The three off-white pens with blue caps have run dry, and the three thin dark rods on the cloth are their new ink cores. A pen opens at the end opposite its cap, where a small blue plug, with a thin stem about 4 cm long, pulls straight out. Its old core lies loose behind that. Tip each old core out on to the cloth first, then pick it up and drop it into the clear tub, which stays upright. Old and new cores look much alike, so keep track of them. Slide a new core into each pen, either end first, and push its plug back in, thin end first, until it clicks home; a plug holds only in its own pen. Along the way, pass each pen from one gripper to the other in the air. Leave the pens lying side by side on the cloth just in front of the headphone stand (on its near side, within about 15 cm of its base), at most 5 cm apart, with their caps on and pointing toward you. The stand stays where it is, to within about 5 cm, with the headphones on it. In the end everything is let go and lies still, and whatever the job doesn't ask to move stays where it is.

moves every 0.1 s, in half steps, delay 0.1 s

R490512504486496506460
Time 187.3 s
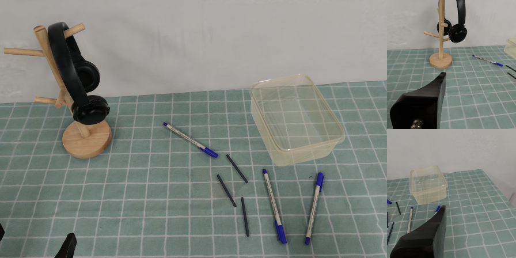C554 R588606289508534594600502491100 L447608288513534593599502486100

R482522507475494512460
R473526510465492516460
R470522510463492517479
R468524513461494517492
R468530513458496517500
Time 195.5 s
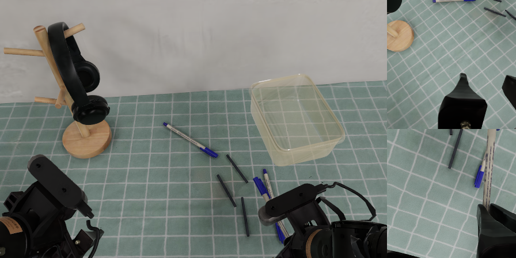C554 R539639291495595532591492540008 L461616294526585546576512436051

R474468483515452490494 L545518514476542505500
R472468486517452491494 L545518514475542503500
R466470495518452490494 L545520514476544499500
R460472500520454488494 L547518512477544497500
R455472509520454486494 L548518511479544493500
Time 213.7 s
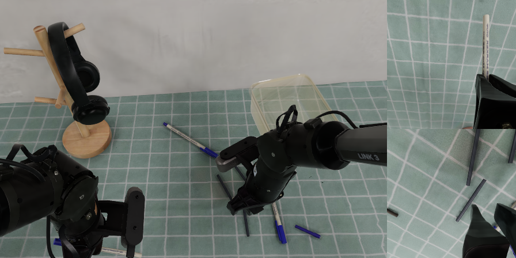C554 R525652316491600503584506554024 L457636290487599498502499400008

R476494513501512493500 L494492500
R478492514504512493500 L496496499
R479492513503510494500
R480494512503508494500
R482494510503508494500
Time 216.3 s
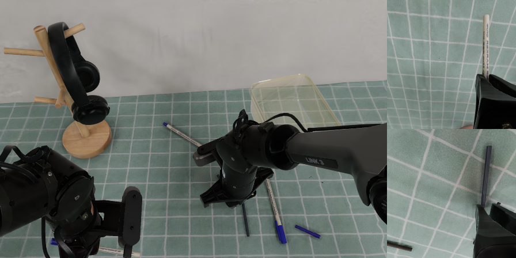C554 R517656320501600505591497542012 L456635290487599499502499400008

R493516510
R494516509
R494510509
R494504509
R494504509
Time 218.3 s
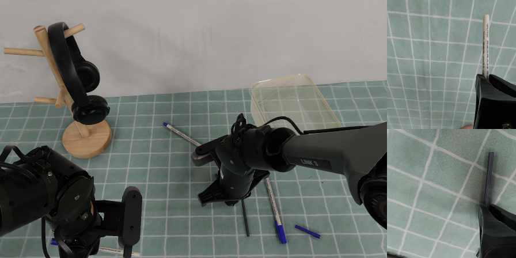C554 R516658322498600508591498542004 L456635290487599499502499400008

R504502496
R503502497
R503502497
R503502497
R503502497
R503502497
hold
R508474489504496496497 L527502510493500487494
R514446480507494493497 L557502519484500473494
R510446484508494494497 L554502519486500475494
R508434480515486487497 L565502522486500469494
R515430470520478480497 L575504523484498465494
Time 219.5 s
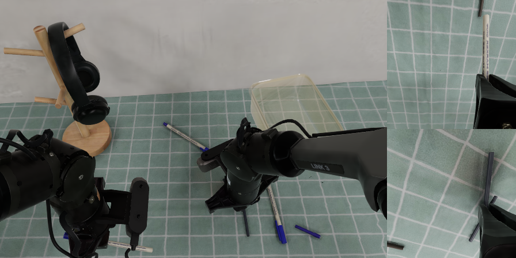C554 R520656318504600508589493544004 L462635292497600494501494400008

R511444477517480483497 L560504519486500472494
R514444474520478483497 L565504522487500468494
R518438470522476480497 L574504525485500463494
R525432463527470476497 L588502530485502455494
R522430463528468474497 L594502533488502452494
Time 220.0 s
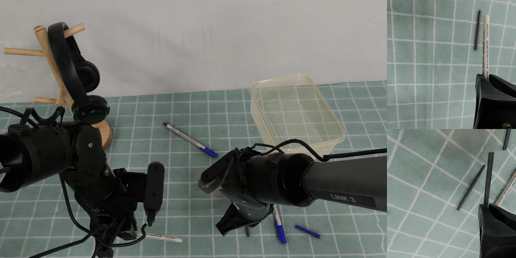C554 R527648309518596519578474556004 L474636296519597484499484401008

R521434467531468477497 L594500533490502451494
R517440472529470481497 L585500530491500455494
R508450483524476490497 L568500525493500465494
R504452487523478491497 L541498515496500479494
R501454487521478493497 L523498508498498490494
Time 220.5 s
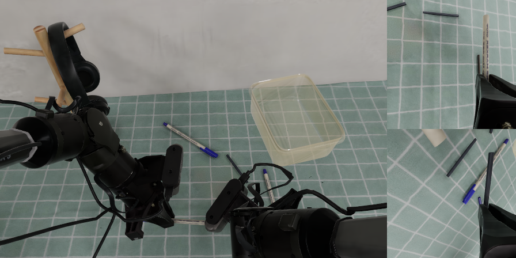C554 R533641299529588538558453566004 L489637301545587478493479402008

R501456487520478494497 L511498506
R497462492517482497497 L509500506
R487468496516486501497 L509500506
R477472497513488504497 L509500506
R472474497513488504497 L507500504
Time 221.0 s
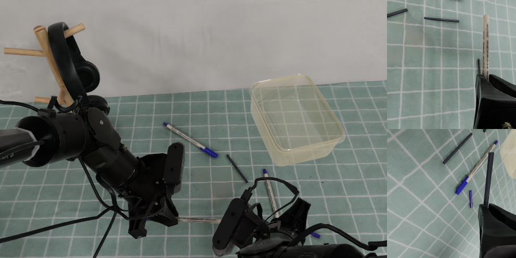C554 R536637295529583548546444569004 L491636302547585478493479402008

R470474499511488503497 L504500504
R470476499511488503497
R475478500510490504497
R479480502509494506497
R484482504506496506497
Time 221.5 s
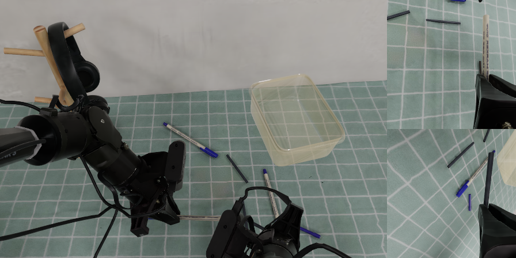C554 R533636294526580554540440570004 L491636302548585479493479402008

R486482506506498506497
R486482506506498506497
R483482506506498506497
R486482506503500506497
R487486504
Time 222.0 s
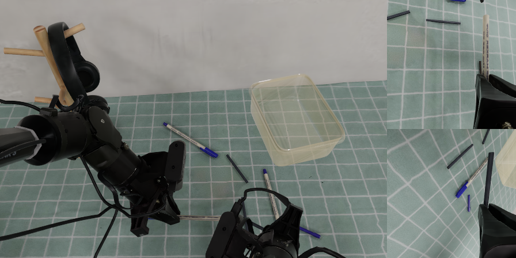C554 R532635294525579555539439569004 L491636303548585479493479402008

R490490504
R496496501
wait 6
R494502497500498500497
R489506497
R489506497
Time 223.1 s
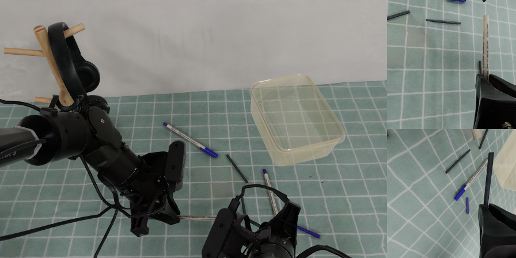C554 R530634294523579556540440569004 L491636302548585479493479402008

R489508497
R489512494500496497497
R491512494
R496510496
R499508499
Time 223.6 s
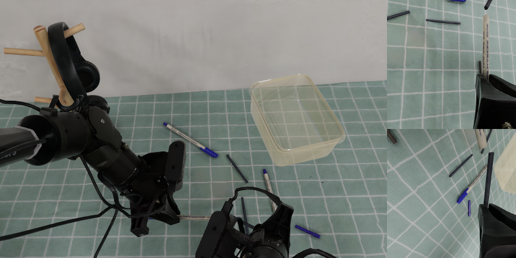C554 R528634294522580556539440569004 L491636302548585479493479402008

R500508500
R500508500
R500506500
hold
hold
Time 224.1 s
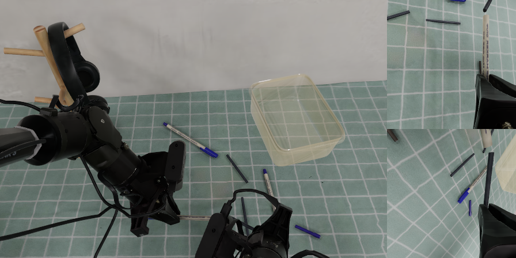C554 R528635294523579556539440570004 L491636302548585479493479402008

hold
hold
R494500500
R489500500
R489500500
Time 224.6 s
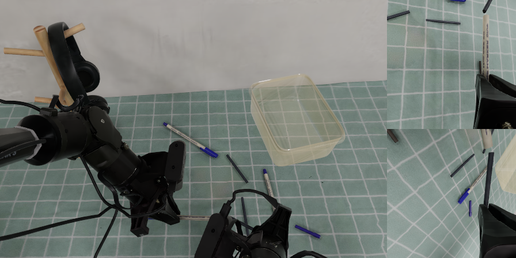C554 R528635294523579557539439569004 L491636302548585479493479402008

R493500499
R496500499500500500497
R494500500
R492500500
R489500500500498503497
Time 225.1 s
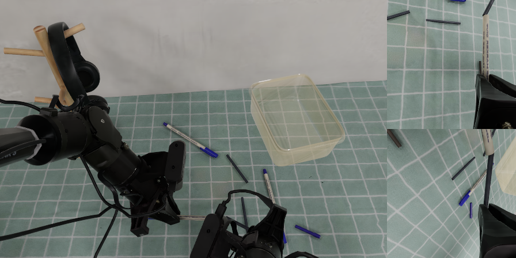C554 R526635294523579557538439569004 L491636303548585479493479402008

R490500499
R490500496
R490500493
R490500493497496503497
R491498492497494503497
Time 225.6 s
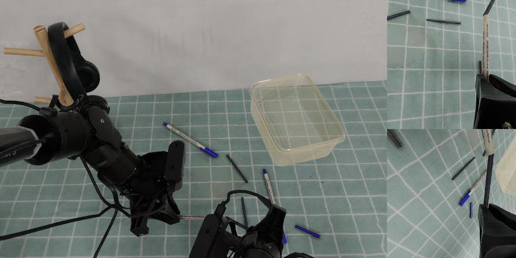C554 R526636294523579557539439569004 L491636303548585479494479402008

R491498492499494501497
R493498493
R494500494
R494498494496498499497
R493496493494500497497
R497496503494486497497
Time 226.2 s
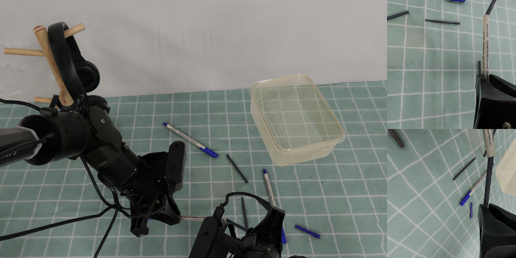C554 R526635293523579557538439569004 L491636302548585478493479403008

R499498513496474499497
R500500520497464500497
R502500524499460501497
R500500517499472501497
R499500516499474501497
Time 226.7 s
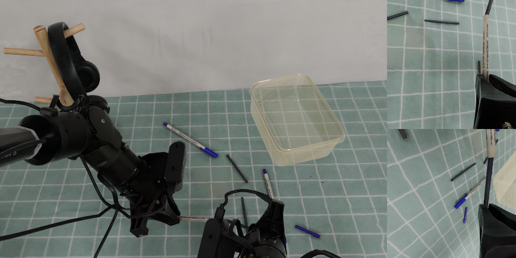C554 R527635295514579559524439576004 L491636302548585478492479403008

R497500517500474500497
R496500516500474500497
R496500516499474501497
R493500516499472501497
R493502516499474501497
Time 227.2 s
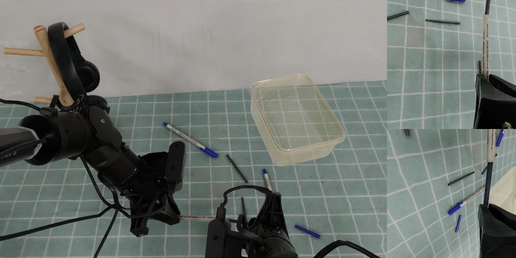C554 R526635298504580560511440579004 L491636302548585478493479402008

R497502509500482500497
R501500504500490500497
R506500503
R506500500
R506500500
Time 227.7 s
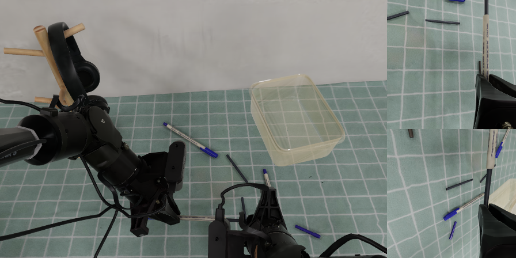C554 R525635300498579561504439579004 L491636302548585478493479402008

R506502500
R506502500
hold
hold
hold
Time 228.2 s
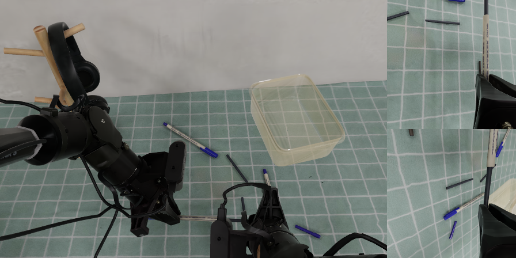C554 R526635300497580560503440580004 L491636302548585478493479402008

hold
R486498500499502499497
R473498502499502496497
R463498503
R465498505
R470500502
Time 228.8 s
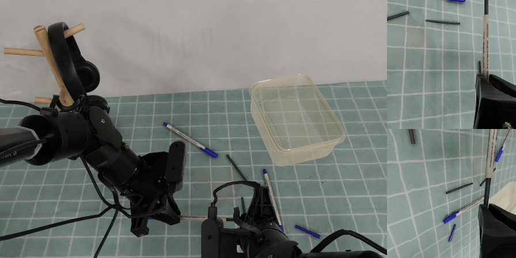C554 R522635300498580560502440580004 L491636302548585478493479402008

R482500502
R484500502
R484500502
R482500502
R482500502
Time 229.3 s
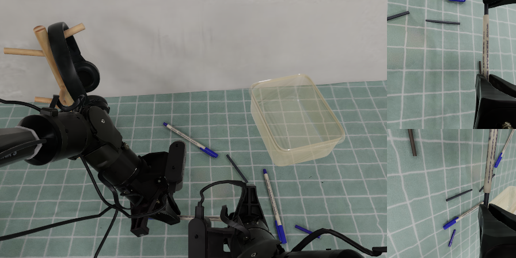C554 R518635300498580560502440580004 L491636302548585478493479402008

R483500500
R489500500
R494500500
R497500500500504500517
R497500500500504500517
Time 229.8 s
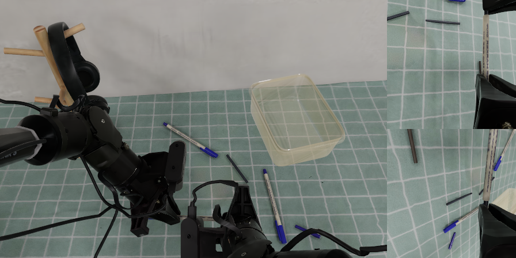C554 R516635300498580560502440580006 L491636302548585478493479402008

R497500500500504500511
hold
hold
hold
hold
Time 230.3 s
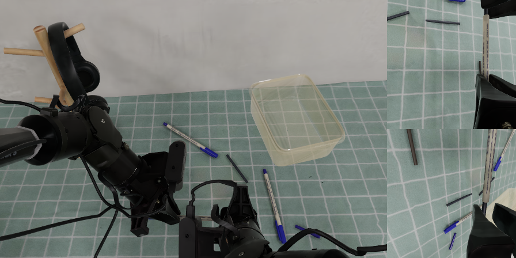C554 R515635300498580560503440580020 L491636302548585478493479402008

hold
hold
hold
R531498500494504497505
R561496498490508496505
R566496498489508494500
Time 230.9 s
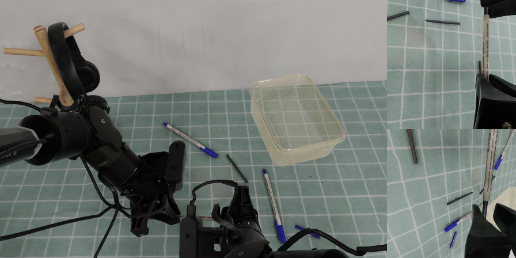C554 R517635300500581559503441581023 L491636302548585478493479402008

R575496498482512499500
R581494498473514505500
R572494498473512507500
R572506495469514509500
R572516495466516512500
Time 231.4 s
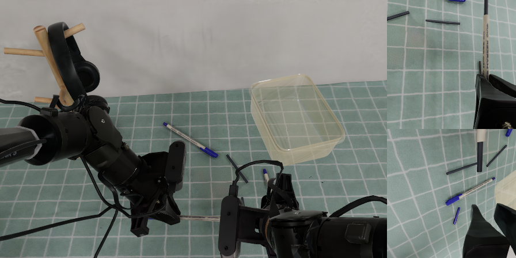C554 R533633301507588546512453588024 L491636302548585478493479402008

R555518495473512510500
R554526494472514512500
R558534495472518514500
R545530497476514513500
R544536495478516514500
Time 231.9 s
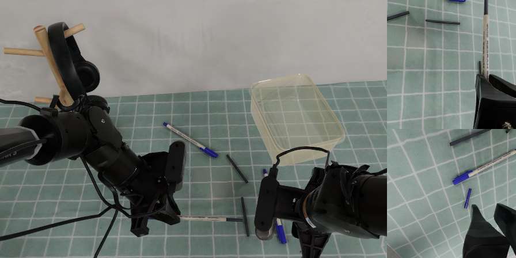C554 R546637301506597525526474593024 L491636302548585478493479402008

R544542498479516513500
R547544498479518513500
R530530498489512509500
R523526500492510509500
R523526500494510509500
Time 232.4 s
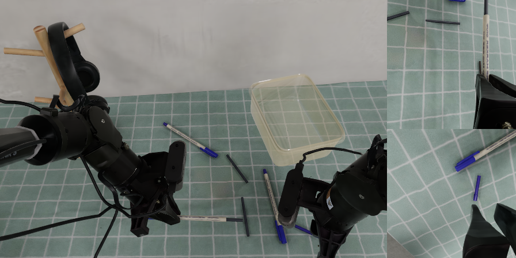C554 R554644300502599510538490592024 L491636302548585478493479402008

R525526500494510509500
R523522500494510506500
R518520501496508504500
R516518501497508506500
R516516501497506506500
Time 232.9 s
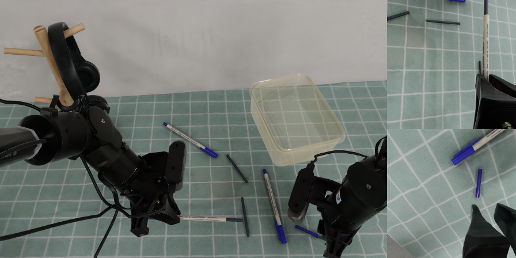C554 R558647300498600505544496590024 L491636302548585478493479402008

R517516500499506504500
R516516498497506503500
R513512498
R508508500
R506504500
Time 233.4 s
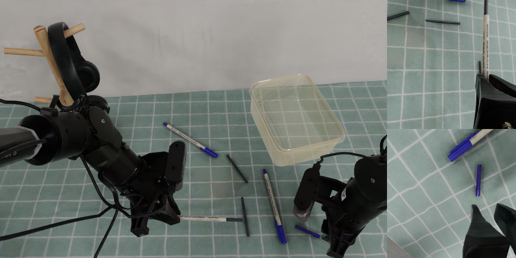C554 R560649301496600502547500588024 L491636302548585478493479402008

R506504500
R506504500
R506504500
R504504501
hold
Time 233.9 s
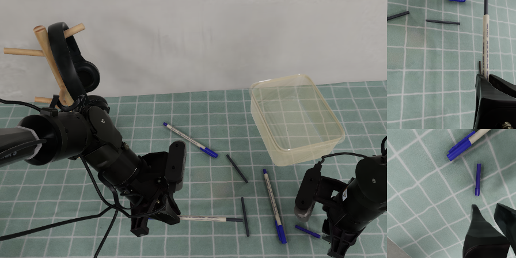C554 R560650301496600503547500588024 L491636302548585478493479402008

hold
hold
hold
R494512500
R490524502
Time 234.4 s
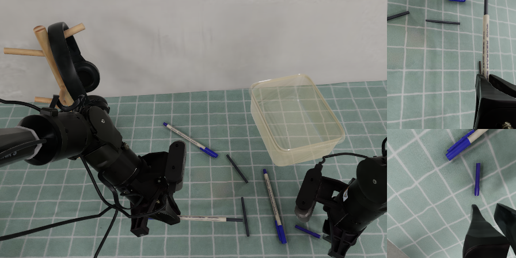C554 R561650301496600503548499588024 L491636302548585478493479402008

R486528503
R483524503501498501500
R486520503
R489516503
R492516503
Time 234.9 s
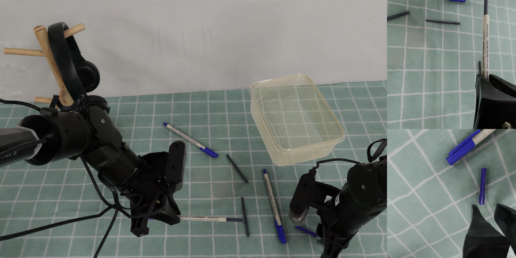C554 R559655301496600503548500588024 L491636302548585478493479402008

R493516501
R493516501
R494510500
R494504500
R496502501
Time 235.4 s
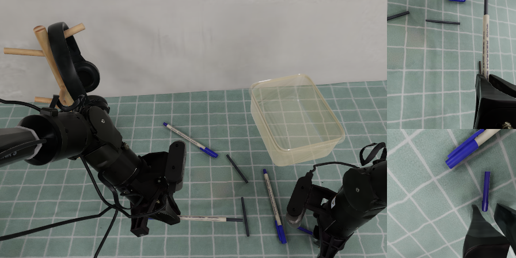C554 R559658301496600503548499588024 L491636302548585478493479402008

R496500499
R496500499
R496500499
R497500500500498500476
R497500500500498500476
R499500499500498500490
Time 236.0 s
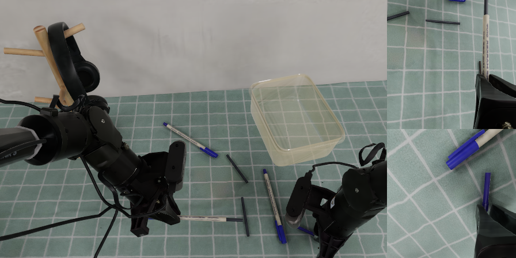C554 R558658301495600503548499588009 L491636302548585478493479402008

R500500500500498500495
R500500500500500500495
R500500500500500500495
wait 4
R493470499506502500495
R486442497510504501495
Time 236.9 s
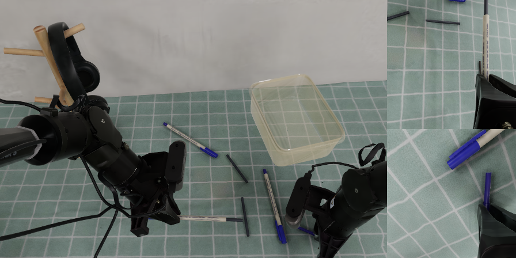C554 R558658301495600504547499588006 L491636302548585478493479402008

R476432493510506493495
R470436488504506484495
R467442488507506473495
R466440495514506469495
R467440499525506466495
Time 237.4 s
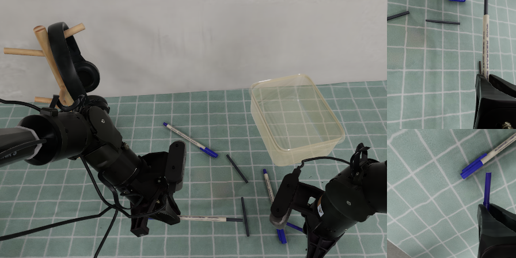C554 R552649299501600508548493587006 L491636302548585478493479402008

R467440502534506466495
R470440505541506470495
R470442507546506473495
R470444510551504480495
R472446512554502485495
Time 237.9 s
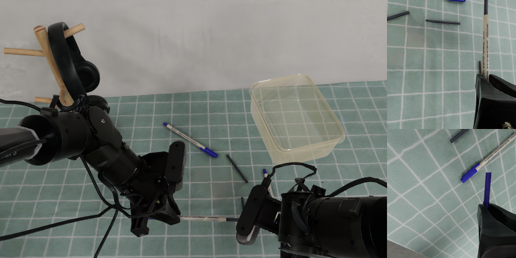C554 R542639296524592530544463582006 L491636302548585478493479402008

R473460513542500491495
R476472513530500495495
R479482513518500498495
R482484513516500498495
R483486511513500498495
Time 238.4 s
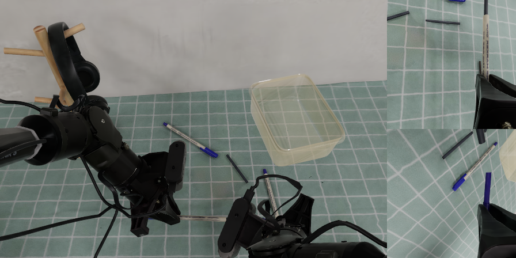C554 R537635295528584547540445573006 L491636302548585478493479402008

R483486511513498498495
R483486511513498498495
R489486511513500498495
R493486513510502498495
R497486514507502499495
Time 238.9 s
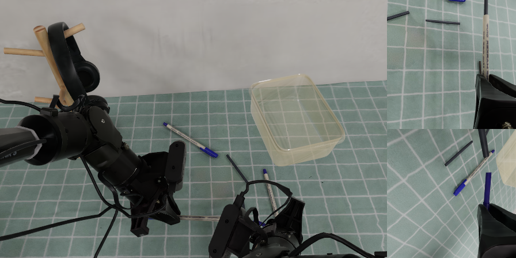C554 R534635295527581552538442572006 L491636302548585478493479402008

R500486514507502499495
R502486513507502499495
R502488513507502499495
R500490511
R499494507
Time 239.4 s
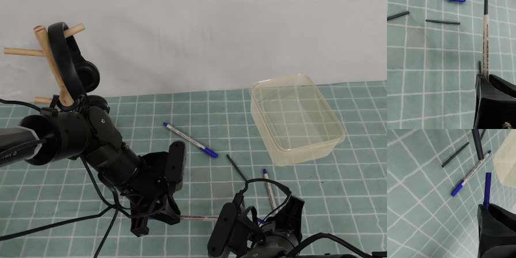C554 R534634296528580553538440570006 L491636302548585478493479402008

R500496503
hold
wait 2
R494502497500498500495
R489504497
R489504497
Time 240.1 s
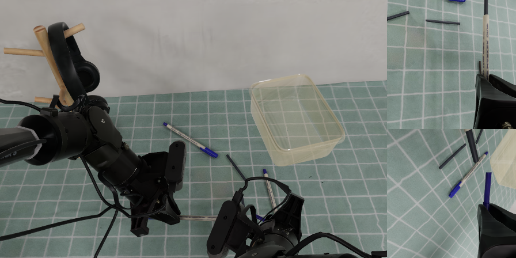C554 R533633296528579554539439569006 L491636302548585478493479402008

R487504496499496499495
R486504494
R490504496
R494504497
R499504496
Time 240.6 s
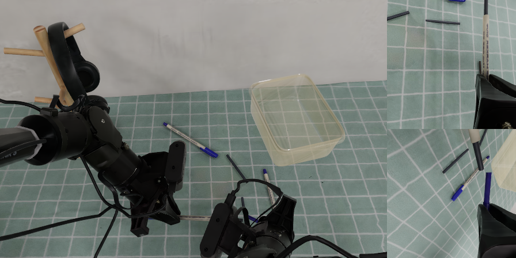C554 R531634296527579555538439569006 L491636302548585478493479402008

R499502496
R499502496
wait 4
R497502497499498501495
R494502497
R489502497
R482502499500498503495
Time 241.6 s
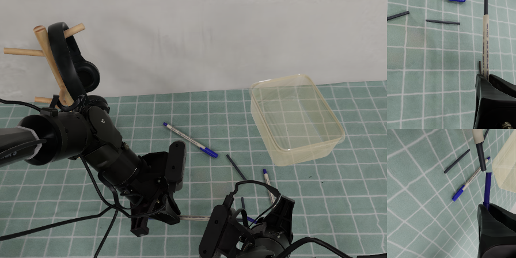C554 R530634296527579555537439570006 L491636302548585478493479402008

R477502500
R479502502500498503495
R479502502500498503495
R480502500500498503495
R480502500501498504495
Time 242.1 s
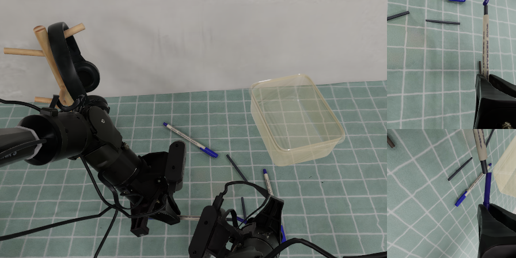C554 R526635296525579556537439571006 L491636302548585478493479402008

R480502500
R484502502
R487500502
R490500502
R490500502500498503495
